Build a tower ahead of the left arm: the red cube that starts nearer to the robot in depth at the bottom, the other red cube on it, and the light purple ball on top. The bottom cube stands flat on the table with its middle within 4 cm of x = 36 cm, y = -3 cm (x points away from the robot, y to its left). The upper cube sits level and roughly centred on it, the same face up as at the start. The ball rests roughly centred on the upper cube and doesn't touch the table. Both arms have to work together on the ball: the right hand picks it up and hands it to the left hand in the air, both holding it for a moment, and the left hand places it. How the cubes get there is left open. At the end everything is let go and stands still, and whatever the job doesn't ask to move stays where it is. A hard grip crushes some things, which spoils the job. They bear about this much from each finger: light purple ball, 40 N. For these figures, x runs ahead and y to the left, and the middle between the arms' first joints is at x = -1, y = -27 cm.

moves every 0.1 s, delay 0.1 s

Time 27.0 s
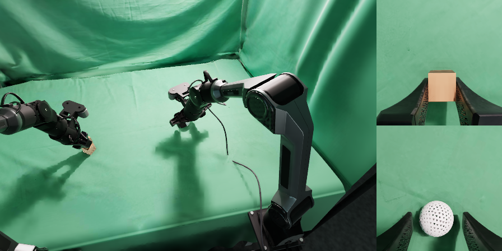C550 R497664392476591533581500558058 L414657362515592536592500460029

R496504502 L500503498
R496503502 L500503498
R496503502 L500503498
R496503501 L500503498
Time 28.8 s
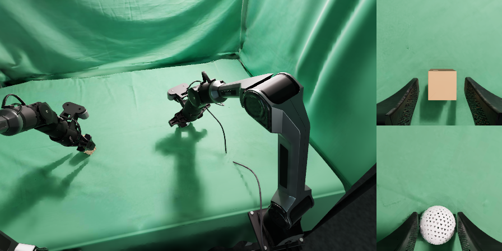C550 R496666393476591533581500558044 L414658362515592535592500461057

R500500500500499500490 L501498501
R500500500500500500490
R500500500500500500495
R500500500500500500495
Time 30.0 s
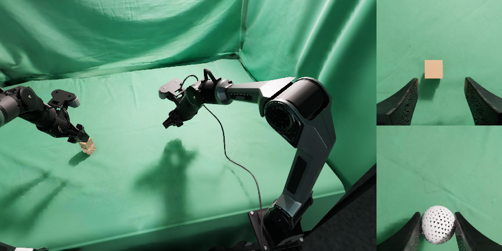C550 R490650381468587536571497571039 L416641357519592534592495461057

R491480473509483503500 L529477483496497483500
R489477469510480504500 L534475481495496480500
R486476468511479505500 L538474480495496478500
R486476468511479506500 L539474479495497478500
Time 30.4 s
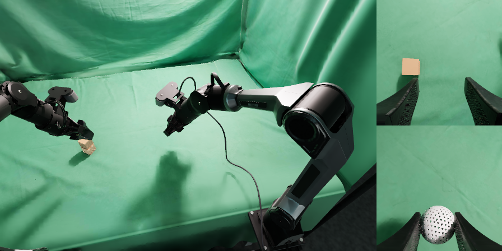C550 R487644372458583537556491583039 L424634353533588533592479466057

R487476468510479506500 L540475478495497478500
R488476468510479507500 L540477477495497478505
R488477467509479507500 L540477477495496478505
R487477468509479507500 L540477477495496478500
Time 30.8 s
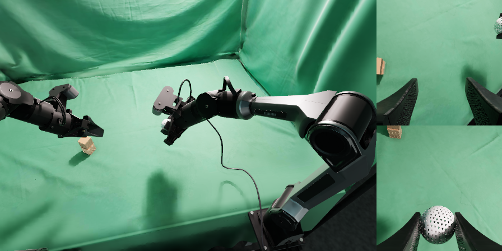C550 R482636362444576533535486592039 L436627348550580533586458472060

R487477467508480508500 L540476477495496478500
R488478467507479508500 L539476477495497478500
R489480467506480507500 L536477479495497480500
R492486473504484505500 L527482483496498485500
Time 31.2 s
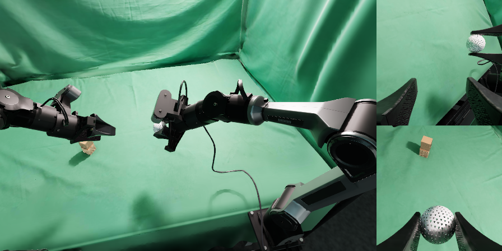C550 R477628352429566525513478597039 L449619341567567533574436479061

R494488476503486505500 L522484486497498487500
R495490478502488504500 L519486488498498488500
R495491479501488504500 L518487489498498489500
R496492481501490503500 L516488491498498490500
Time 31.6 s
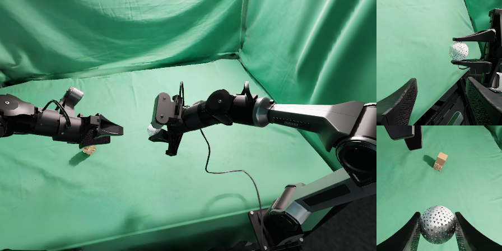C550 R474624347423561519504475597039 L455615337573561532567428482061

R498494483500492503500 L512490494499498492500
R499494485500493502500 L510492495499499494500
R499495486499493502500 L509493495500499494500
R498495486499493502500 L509493495500499494500
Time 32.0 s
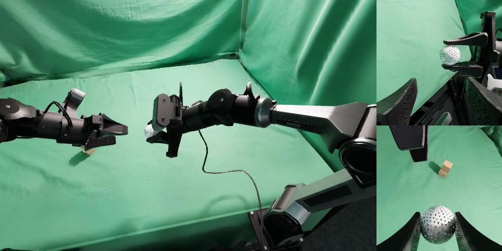C550 R473622345421559515498473596039 L459613336576556532563424484061

R498494486500493503500 L509493495500498494500
R498493486500493503500 L509492495499499494500
R499494488500495502500 L506493496499499496500
R500497490499496501500 L504495497500499497500
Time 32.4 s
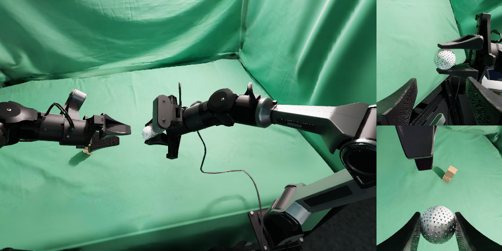C550 R472621342419557511493472596039 L462612335578553533559421486061

R500498492499497501500 L502496498
R500498493499497501500 L502497498
R501498493 L501497498
R501499493 L501497498
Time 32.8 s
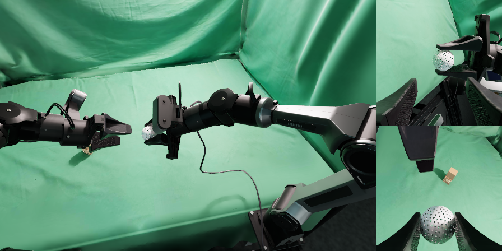C550 R472621341418556510492471595039 L462611334578552534559420486061

R501499494 L501498499
R501500496
hold
hold
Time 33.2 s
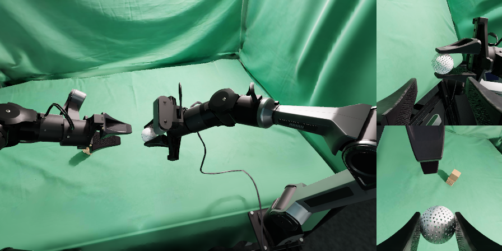C550 R472620340418556508491472596039 L462611334579551534558419487061

hold
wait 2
L511506504
L521511509
L519511509
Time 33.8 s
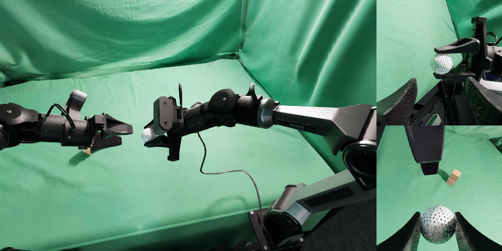C550 R472620340418556508491472596039 L464611334579550534557419486061

L518514511
L518514510
L518515510
L516514509
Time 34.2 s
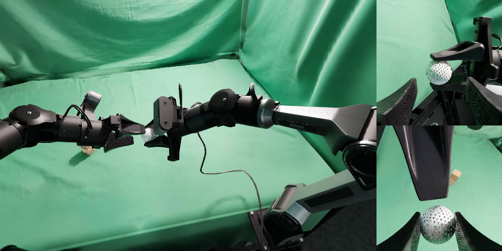C550 R472620340418556508491472596039 L470614337580550534557419485061

L511511506
L509509505499500501496
L509509505
L509509505
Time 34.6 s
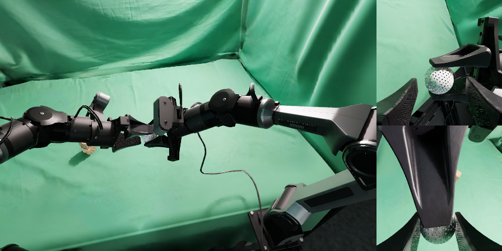C550 R472620340418556508491472596039 L474616338579550534557419486059

L509508505
L509507506
L506506505
L505505504
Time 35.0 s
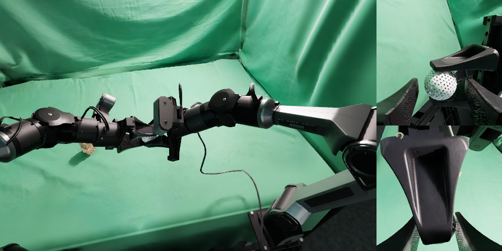C550 R472620340418556508491472596039 L476618339579551534557419486058

L504503504
L504503504
L503503503
L503502503500500500495
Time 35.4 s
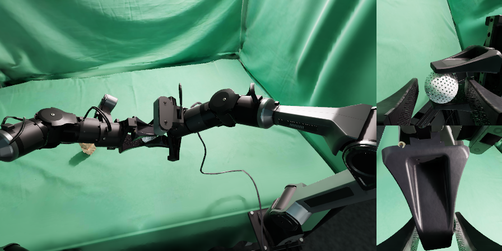C550 R472620340418556508491472596039 L477619339579551534558419486058

L503502503500500500495
L503502503500500500490
L502502503500500500490
L501501502500500500490
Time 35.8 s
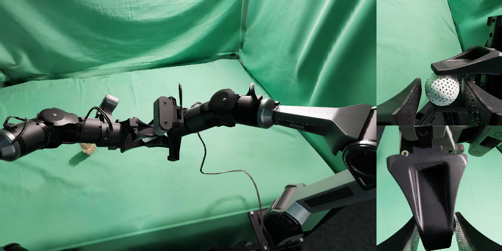C550 R472620340418556508491472596039 L477620340579551534557419486046

L500499501500500500490
L500499501500500500490
L500499501500500500490
L500499501500500500495
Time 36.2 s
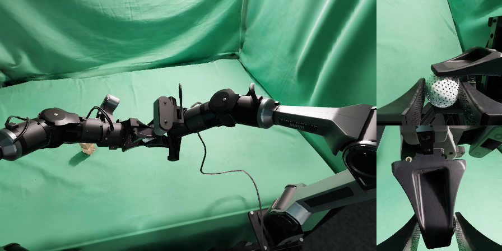C550 R472620340418556508491472596039 L478620340579551534557419486039

L500499500500500500495
L500500500500500500495
L499500500500500500505
L499500500
L500500500
R500500501500500500523
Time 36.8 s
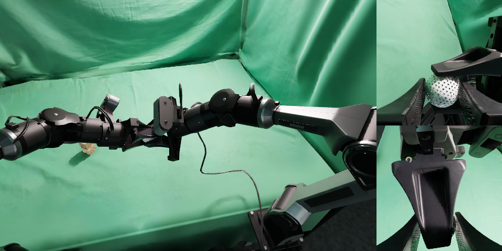C550 R472620340418556508491472596039 L478620340579551534557419486039

R500500500500500500523
R499500500500500500513
hold
hold
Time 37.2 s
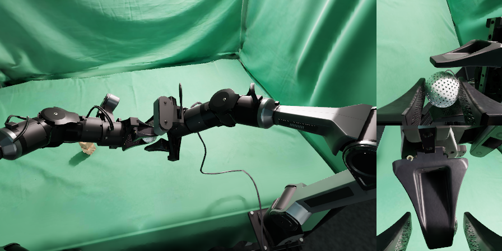C550 R472620340418556508491472596061 L478619340579550534557419486039

hold
R509494500 L488496496500500501500
R518488499 L477491493500499502500
R530485498 L466495494501497507500
R539486499 L462501493501497512500
R536491500 L467506495501497513500
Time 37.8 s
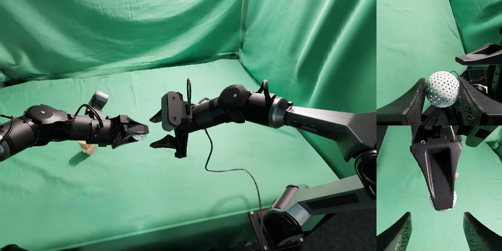C550 R480615340417555509491471595061 L468618341574555539563423487039

R537496502 L467512498500496515500
R540499504 L465515502501495517500
R531501503 L474511502501496514500
R526502501 L471512504501495515500
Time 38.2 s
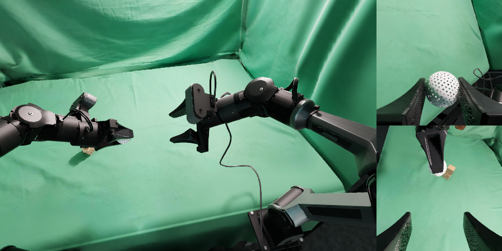C550 R490612341417555509492473596061 L459623341563566541575434490039

R523502502 L467513506501494517500
R517503501 L474508506502495513500
R509503500 L471508508502493515500
R504503499 L467510510502492517500
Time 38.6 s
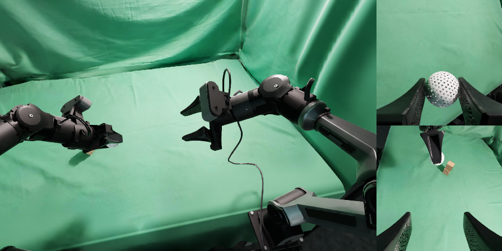C550 R496612342417555508492473596061 L450628342549576542585447495039

R503503500 L474506509502493513500
R503503500 L472509509501494515500
R503503500 L468512510500492516500
R502503500 L475509509500494512500
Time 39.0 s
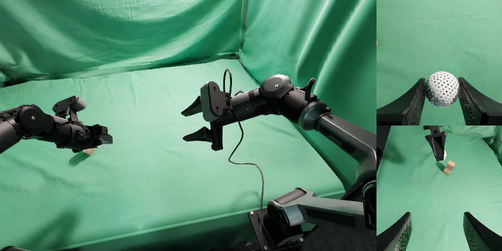C550 R497612342417555508491473596061 L440631344533583545593462501039

R501502499 L472512510499493515500
L471512510499493515500
L475510509499494513500
L478510507499495512500
